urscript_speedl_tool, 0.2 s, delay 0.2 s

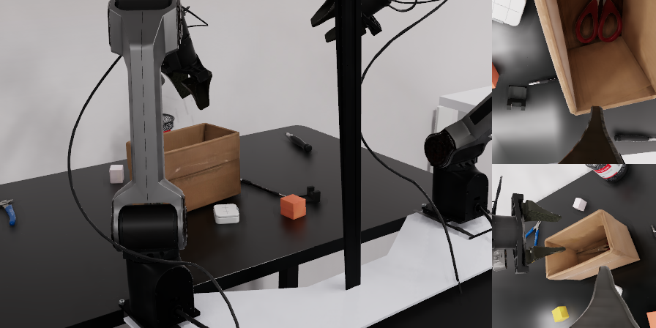R 145 195 1306, -77 58 26, 64 65 42, 41. L -101 321 1292, 23 92 31, -57 -12 81, 59. Camera 531, 0 33 94, 100 0 0

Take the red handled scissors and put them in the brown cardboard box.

halt
